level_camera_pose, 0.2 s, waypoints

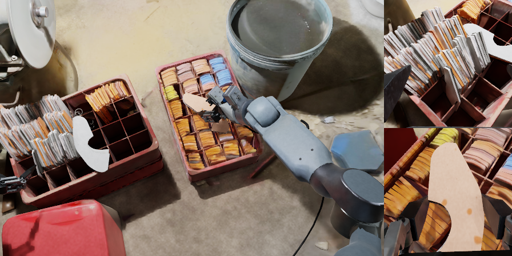R 39 1171 535, -53 74 41, 62 0 79, 60. L -445 948 290, 30 59 75, 92 1 -38, 101. Camera 1330, 0 93 36, 100 0 0
R510793384447574541562500579060 L389737322530559575592501462101

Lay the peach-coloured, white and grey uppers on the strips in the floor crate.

R511798384447574541562500579018
